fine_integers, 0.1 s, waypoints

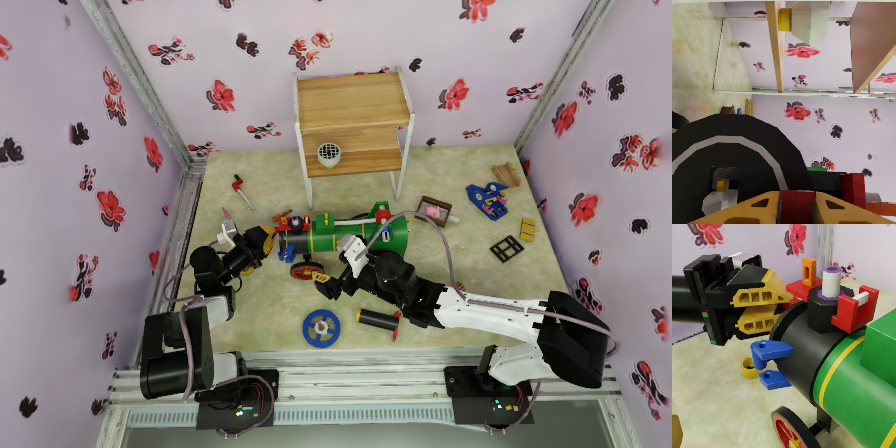R 235 70 220, 55 81 -22, 82 -57 -4, 93. L 329 218 186, 71 -71 -1, 1 -1 100, 13. Camera -129 44 961, 53 1 -85, -1 -100 -2
23450,7031,22006,-18495,-9263,-14458,9300,32889,21757,18635,14940,6222,6119,1274

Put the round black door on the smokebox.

23422,7029,22051,-18433,-9230,-14537,9300,32791,21575,18425,14975,6461,6168,0
